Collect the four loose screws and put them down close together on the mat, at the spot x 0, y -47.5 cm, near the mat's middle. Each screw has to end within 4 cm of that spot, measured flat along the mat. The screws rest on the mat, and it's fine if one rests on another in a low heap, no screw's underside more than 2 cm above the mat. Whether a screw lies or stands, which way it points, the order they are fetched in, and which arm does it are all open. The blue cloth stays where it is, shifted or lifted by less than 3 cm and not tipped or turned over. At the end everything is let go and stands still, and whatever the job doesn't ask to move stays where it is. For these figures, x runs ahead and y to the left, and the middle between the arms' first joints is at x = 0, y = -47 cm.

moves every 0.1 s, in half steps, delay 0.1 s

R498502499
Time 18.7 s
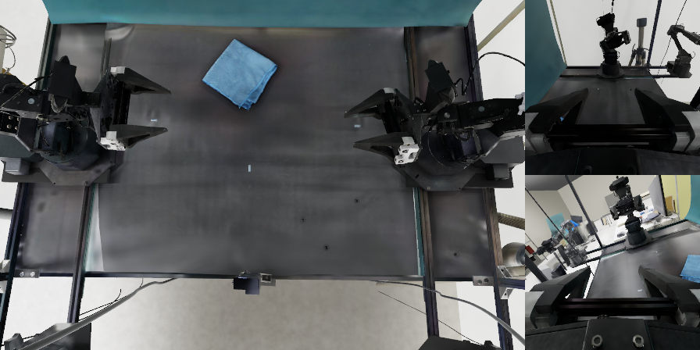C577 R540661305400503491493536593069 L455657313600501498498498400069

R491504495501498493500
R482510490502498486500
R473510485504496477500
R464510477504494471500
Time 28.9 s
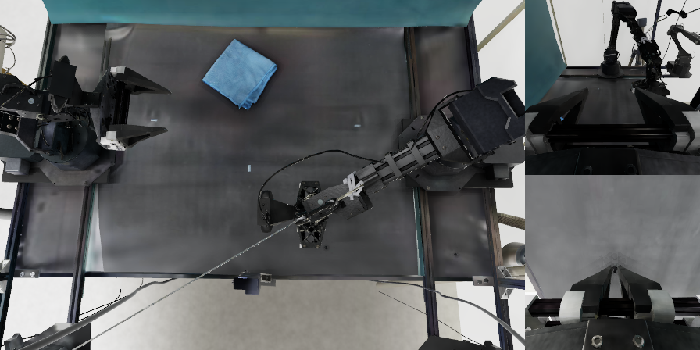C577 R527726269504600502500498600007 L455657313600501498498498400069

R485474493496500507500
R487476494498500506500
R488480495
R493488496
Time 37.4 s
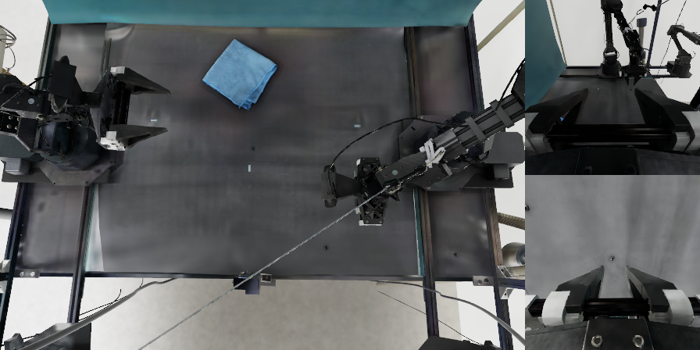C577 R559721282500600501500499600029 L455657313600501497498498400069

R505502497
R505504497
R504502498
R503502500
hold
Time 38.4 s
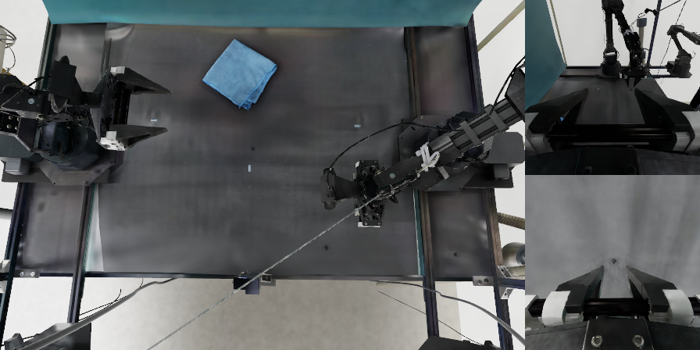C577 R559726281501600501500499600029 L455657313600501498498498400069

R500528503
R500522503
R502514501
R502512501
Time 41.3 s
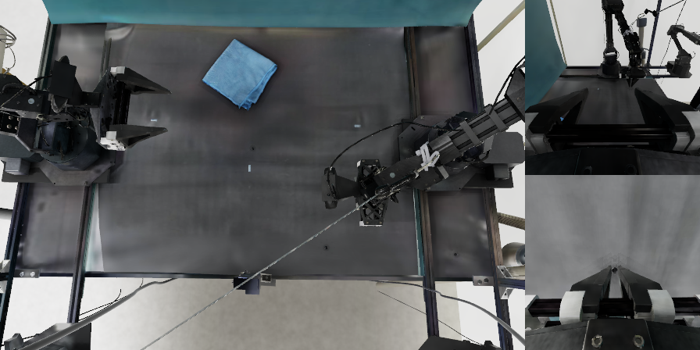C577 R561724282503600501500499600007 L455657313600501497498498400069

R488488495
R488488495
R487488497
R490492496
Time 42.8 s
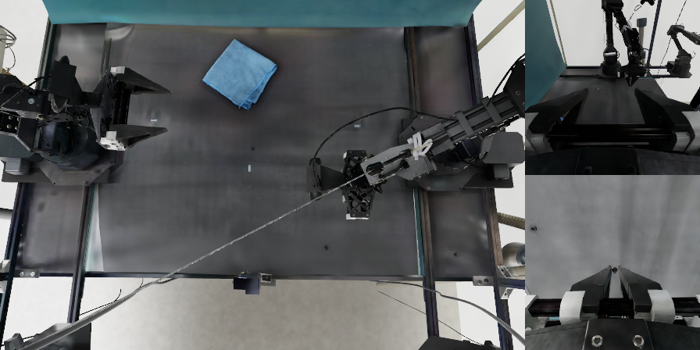C577 R548717286500600500499500600007 L455657313600501497498498400069

R429504533
R427504532
R427504532
R427504532
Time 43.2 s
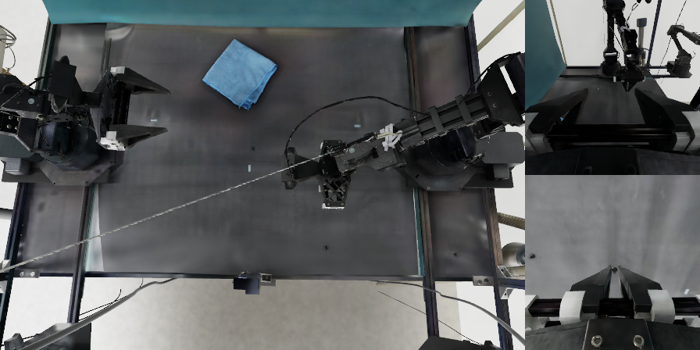C577 R535717292501600500499500600007 L455657313600501497498498400069

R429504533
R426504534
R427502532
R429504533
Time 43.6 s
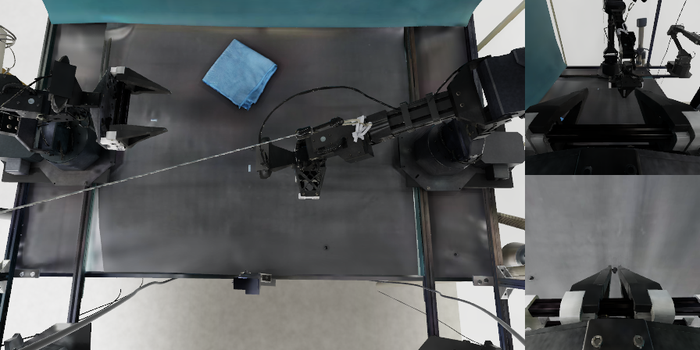C577 R522717298501600500500500600007 L455657313600501497498498400069

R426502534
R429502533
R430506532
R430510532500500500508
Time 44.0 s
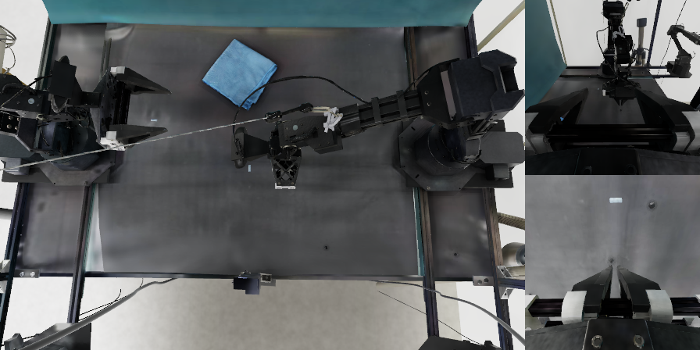C577 R509718303501600500500500600004 L455657313600501497498498400069

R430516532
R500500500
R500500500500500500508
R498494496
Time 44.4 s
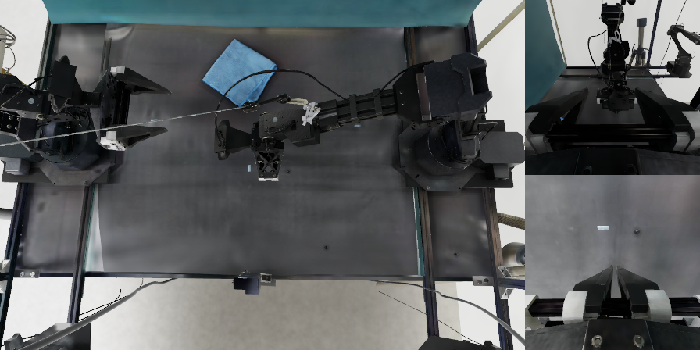C577 R503720307502600500500500600002 L455657313600501497498498400069

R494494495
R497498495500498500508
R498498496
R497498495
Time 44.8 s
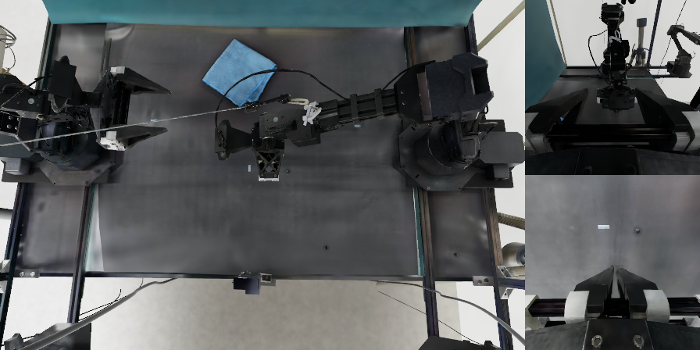C577 R503719307502600500500500600000 L455657313600501497498498400069

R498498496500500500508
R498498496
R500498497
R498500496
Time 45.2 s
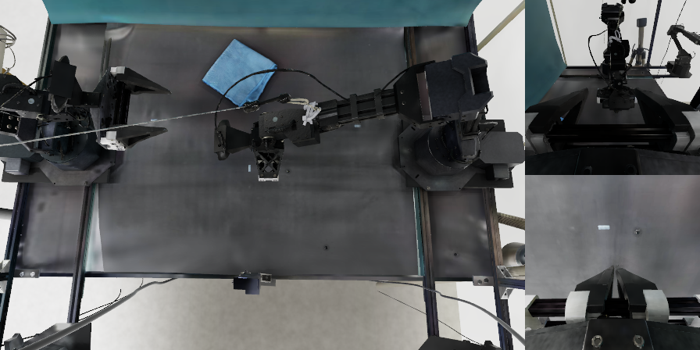C577 R503719307502600500500500600000 L455657313600501497498498400069

R516498488500500503530
R535500478500500503530
R533498484500500500518
R533494484
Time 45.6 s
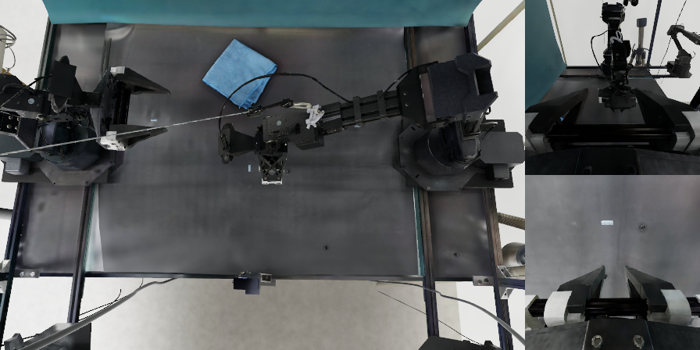C577 R506720304502600500499500600029 L455657313600501497498498400069

R536494489
R536492486
R526492488
R521496491
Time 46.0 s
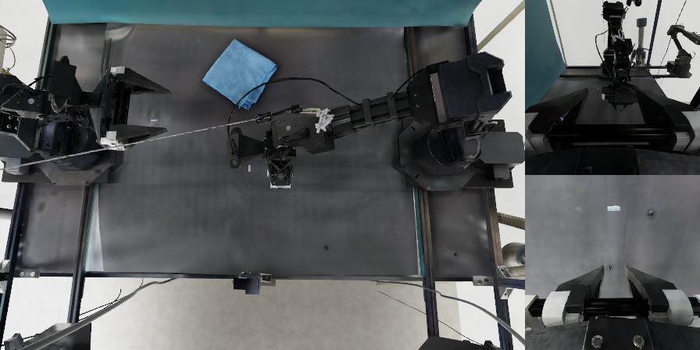C577 R510720302502600500499500600029 L455657313600501497498498400069

R521498494
R521498494
R519498493500500503500
R521500491
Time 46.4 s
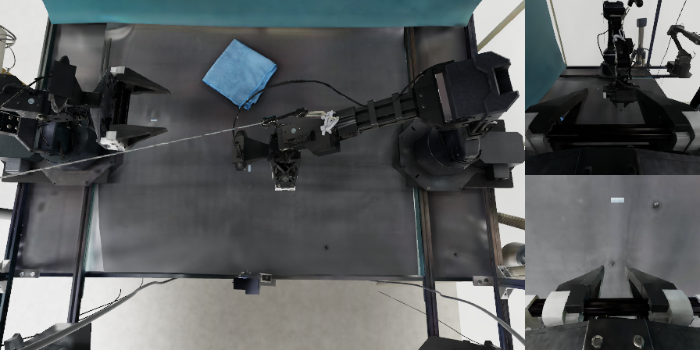C577 R513721301502600500499500600029 L455657313600501497498498400069

R521500491
R518498494
R513498498
R508496499
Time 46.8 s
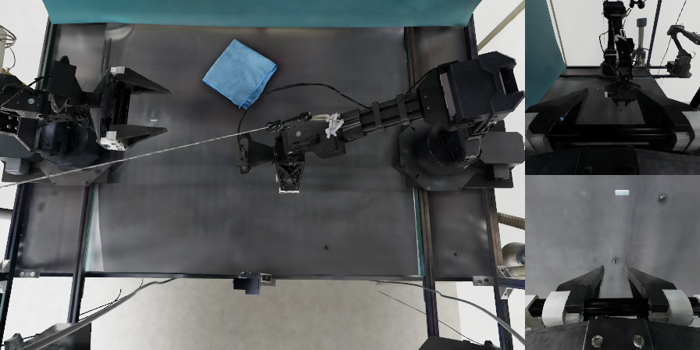C577 R514721300501600500498500600029 L455657313600501497498498400069

R507496501
R508496499
R508496499
R504498501
R503498500
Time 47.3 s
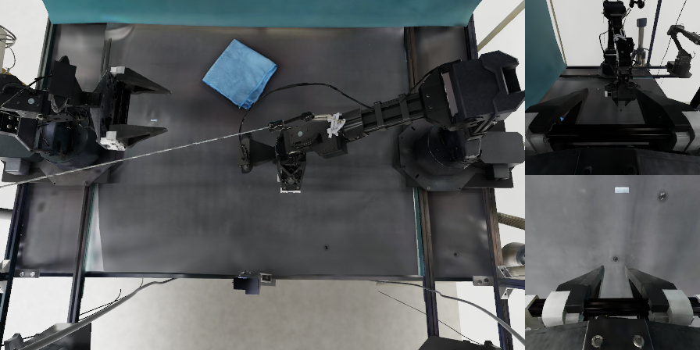C577 R515721300501600500499500600029 L455657313600501497498498400069

hold
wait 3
R502520501
R503544503
R503548503
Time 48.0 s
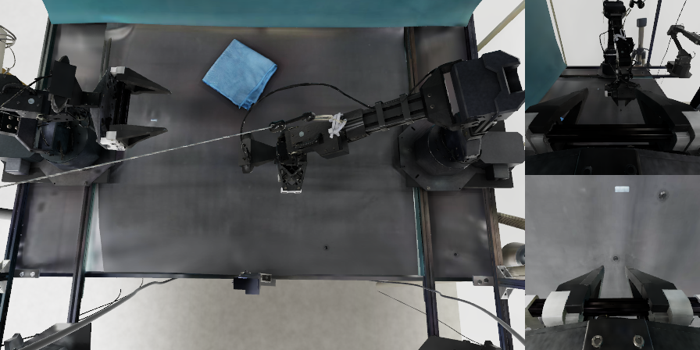C577 R515723300499600500499500600029 L455657313600501497498498400069

R505548504
R503538503
R506534502
R505526504
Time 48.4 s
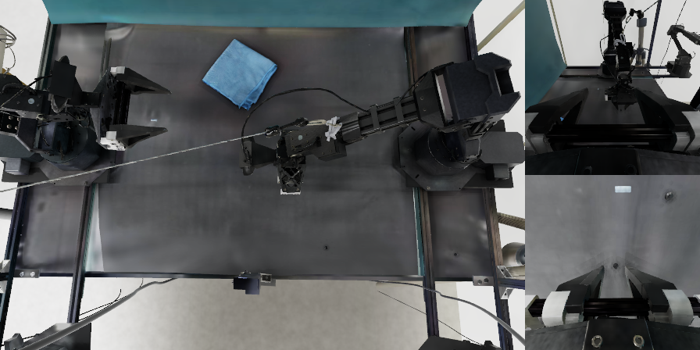C577 R515727300499600500499500600029 L455657313600501497498498400069

R506524505
R506520502501500496495
R505516504501500496495
R506514502501500496495
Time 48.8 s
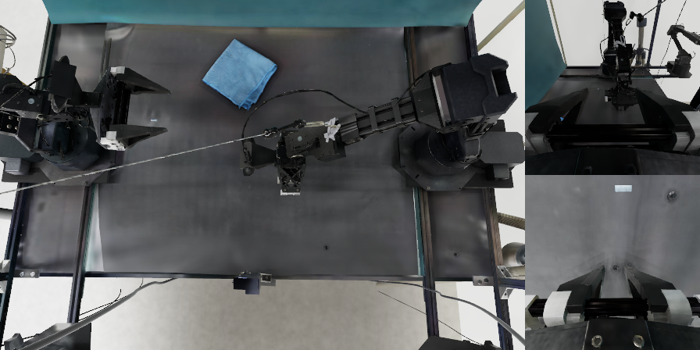C577 R515728300499600500499500600025 L455657313600501497498498400069

R505514504501500496495
R505514504501500496495
R505512504500500497495
R502506501501500498495
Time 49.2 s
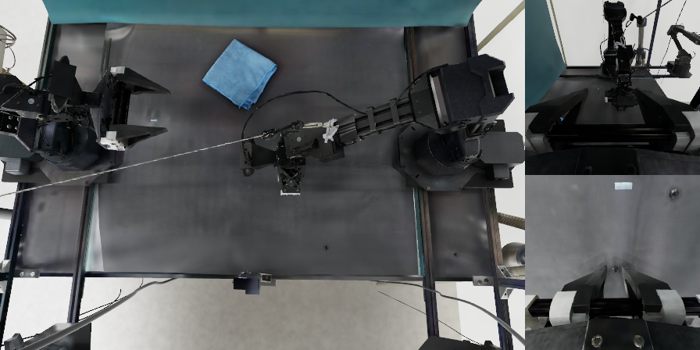C577 R515730300500600500499500600018 L455657313600501497498498400069

R502504501500500500495
R502504501500500500495
R500504503500500500495
R500504503500502500495
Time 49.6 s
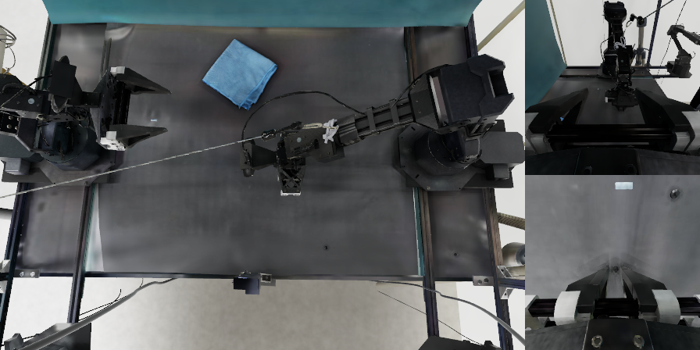C577 R515730300500600500499500600012 L455657313600501497498498400069

R502504501500502500495
R502504501501500498495
R502504501501500498495
R502504501501500498495
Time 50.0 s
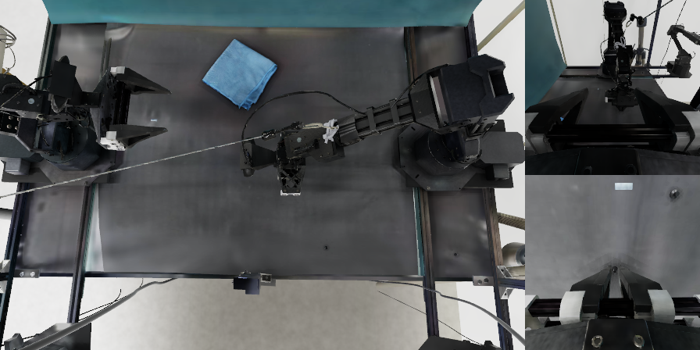C577 R515730300500600500499500600006 L455657313600501497498498400069

R502504501500500497495
R503504503500500497495
R503498503500500497508
R502492501
R503468503
R499440502
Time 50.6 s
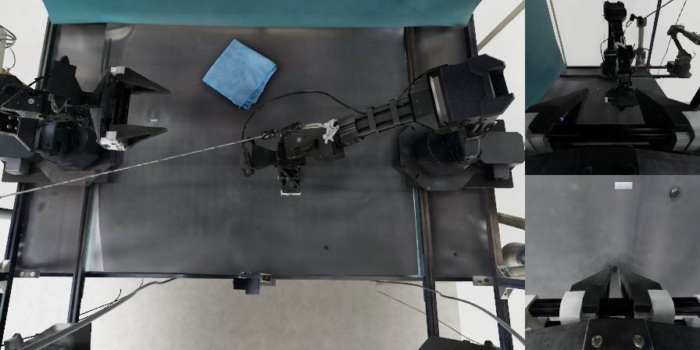C577 R517730300502600500499500600007 L455657313600501497498498400069

R493444499
R483454498501500508500
R484470500499500507500
R483472498498500509500
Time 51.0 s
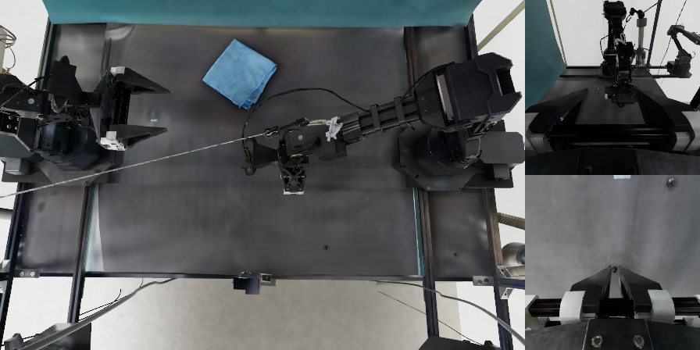C577 R518726301505600501499499600007 L455657313600501497498498400069

R483472498498500509500
R482474500499500510500
R487480499500500506500
R492488501
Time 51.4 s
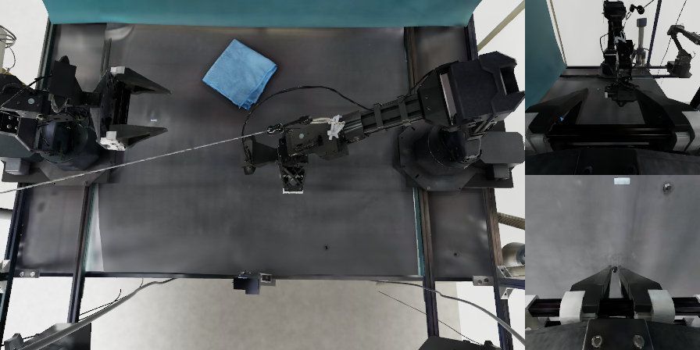C577 R516723300502600500499500600007 L455657313600501497498498400069

R496494499
hold
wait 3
R485484505
R468468515
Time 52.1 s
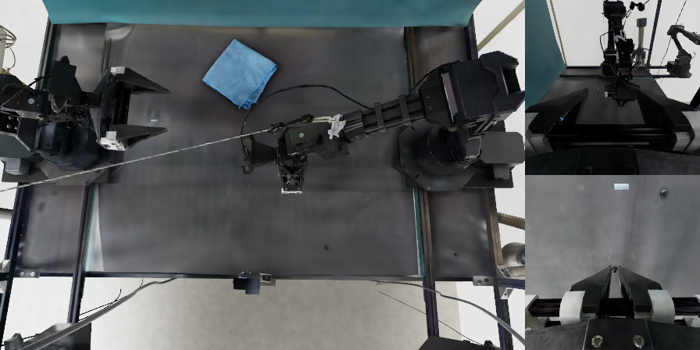C577 R515722300501600500499500600007 L455657313600501497498498400069

R453474523
R446488532
R441508534
R440516533
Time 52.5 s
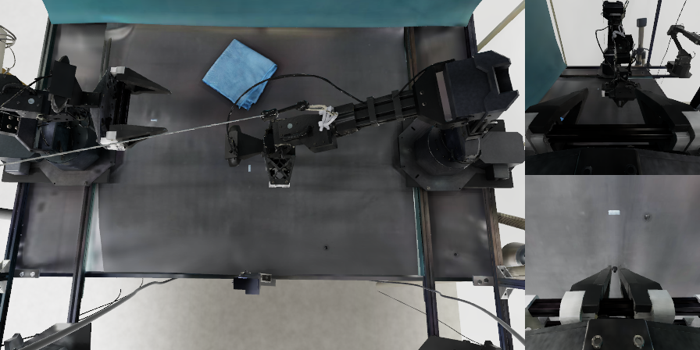C577 R505716304499600500499500600007 L455657313600501497498498400069

R443530532
R448536529
R468532522
R480536514
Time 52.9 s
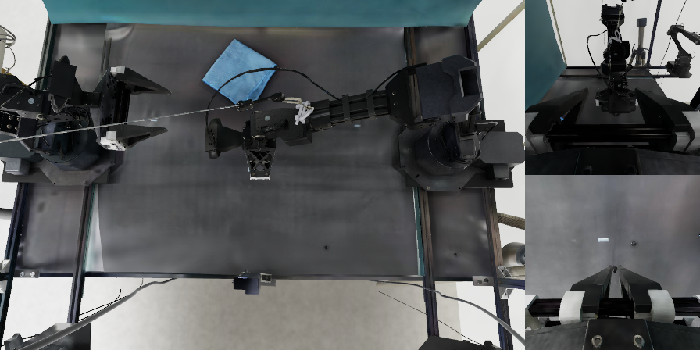C577 R496719308500600500500500600007 L455657313600501497498498400069

R485542511
R486544509
R489538509
R493530508
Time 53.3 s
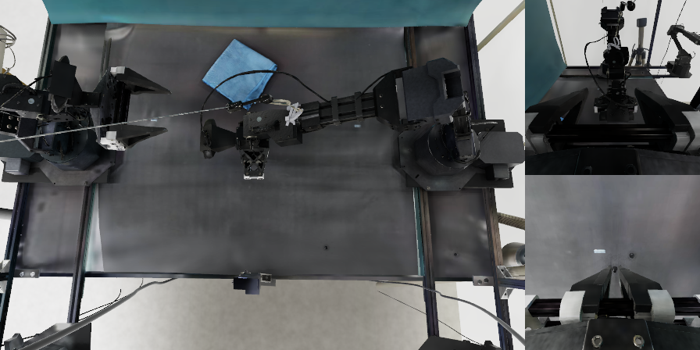C577 R493724309500600500499500600007 L455657313600501497498498400069

R496526507
R499526507
R500528506
R500528506
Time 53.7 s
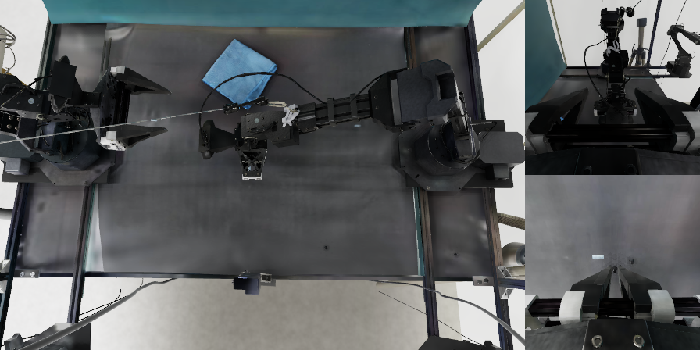C577 R492726309500600500499500600007 L455657313600501497498498400069

R503528505
R506526505
R506524505
R508522507500500497514
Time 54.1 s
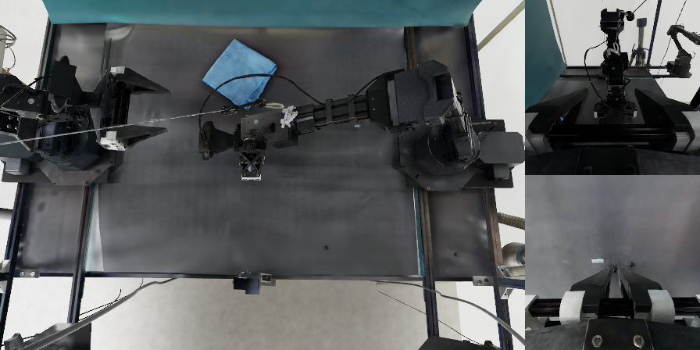C577 R492727309499600500499500600007 L455657313600501497498498400069

R509522505498500496511
R510520506500500494505
R512520505
R512520505
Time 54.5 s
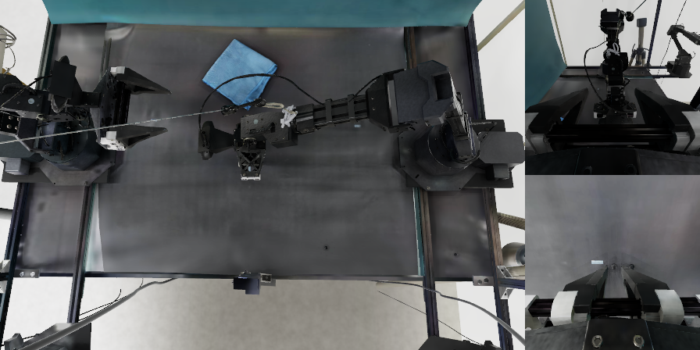C577 R492728309499600500499500600017 L455657313600501497498498400069

R510514504
R507510504
R504504501
hold
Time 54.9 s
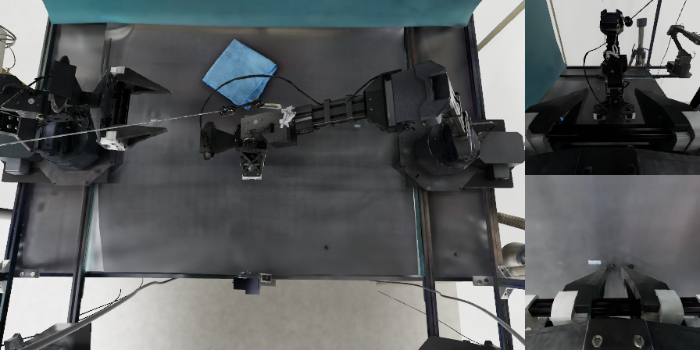C577 R493730310501600500499500600017 L455657313600501497498498400069

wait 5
R500488500
R500474500
R506450490499500502512
R507428480499500504512
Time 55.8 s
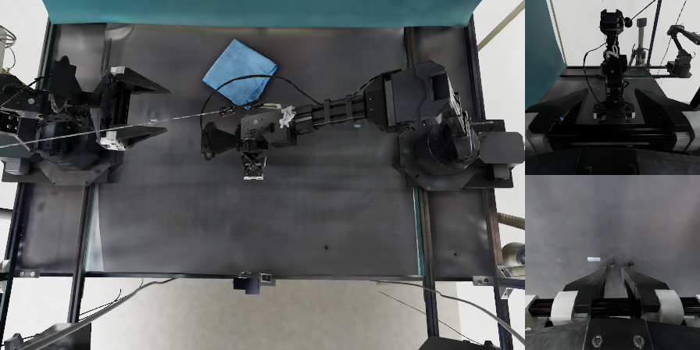C577 R495729310504600500499500600022 L455657313600501497498498400069

R517422459499500507507
R529434443499500507500
R537456426500498506500
R541470422500496506500
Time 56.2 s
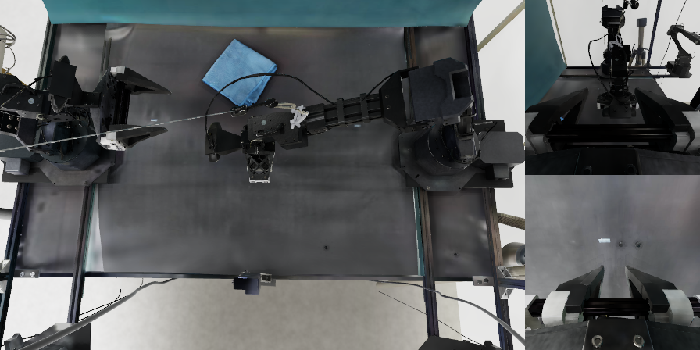C577 R500721303504600500501500600029 L455657313600501497498498400069

R540478423499496507500
R542478425499498507500
R543480426499500507500
R542480425499498507500
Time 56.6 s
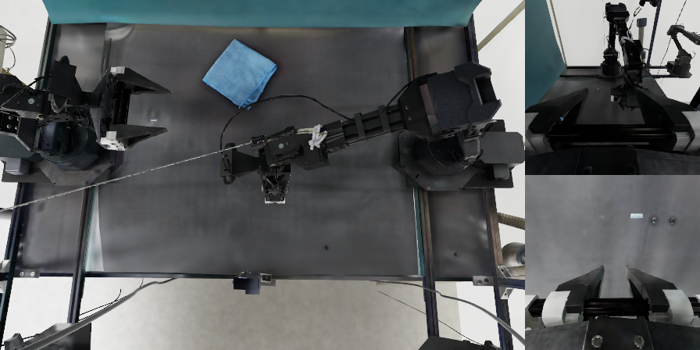C577 R509720291503600501500499600029 L455657313600501497498498400069

R543482426500498506500
R543484426
R542484428
R542484428498498506500
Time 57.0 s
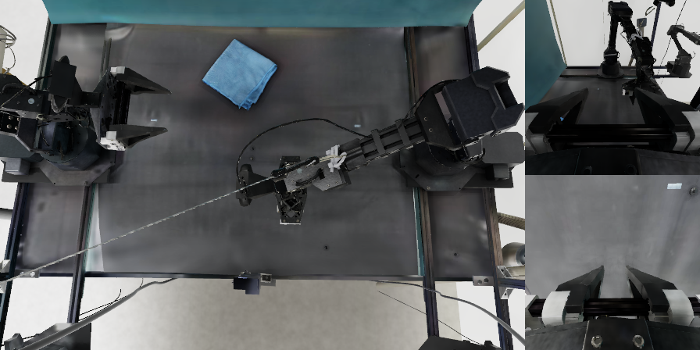C577 R517720279503600501500499600029 L455657313600501497498498400069

R546486426498498506500
R546486426498498506500
R546486426498498506500
R545486427
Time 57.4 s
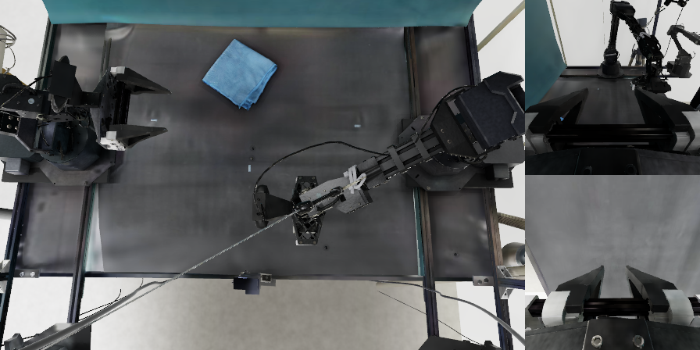C577 R526720268502600501500499600029 L455657313600501497498498400069

R528488453
R524488454
R524490457
R525490453
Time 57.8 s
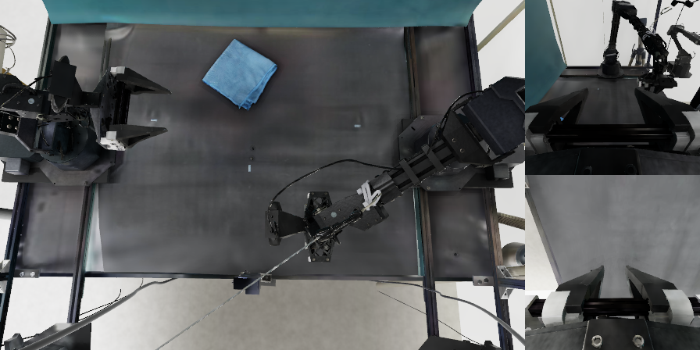C577 R531720261502600501501499600029 L455657313600501497498498400069

R517488465
R512490471
R511496475
R511498475
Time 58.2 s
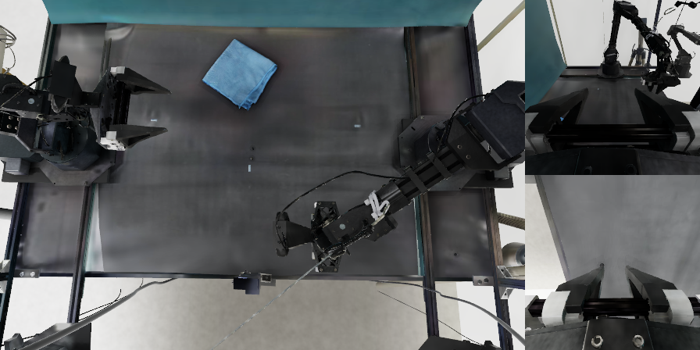C577 R534720256502600501500499600029 L455657313600501497498498400069

R511498475
R510500477
R510500479
R510502479
